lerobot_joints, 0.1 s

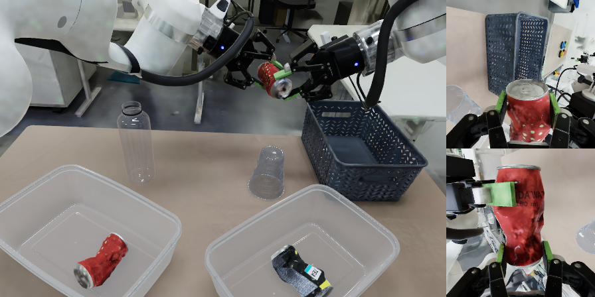R joints 31 1 -25 -116 66 108 -20, 546 -139 269, 0 87 -49, -1 -49 -87, 50. L joints -40 28 12 -82 -70 126 2, 622 -124 258, 3 -87 -50, 8 -50 86, 53. Camera -83 20 573, 79 -5 -61, -1 -100 6
{"right_j1.pos": 30.7, "right_j2.pos": 1.5, "right_j3.pos": -24.9, "right_j4.pos": -116.2, "right_j5.pos": 65.9, "right_j6.pos": 108.2, "right_j7.pos": -19.7, "right_grip.pos": 60, "left_j1.pos": -40.2, "left_j2.pos": 28.0, "left_j3.pos": 12.3, "left_j4.pos": -81.5, "left_j5.pos": -69.9, "left_j6.pos": 125.7, "left_j7.pos": 1.8, "left_grip.pos": 63}

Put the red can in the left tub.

{"right_j1.pos": 30.7, "right_j2.pos": 1.4, "right_j3.pos": -24.9, "right_j4.pos": -116.2, "right_j5.pos": 65.9, "right_j6.pos": 108.3, "right_j7.pos": -19.8, "right_grip.pos": 83, "left_j1.pos": -40.2, "left_j2.pos": 27.9, "left_j3.pos": 12.2, "left_j4.pos": -81.7, "left_j5.pos": -69.9, "left_j6.pos": 125.8, "left_j7.pos": 1.8, "left_grip.pos": 16}
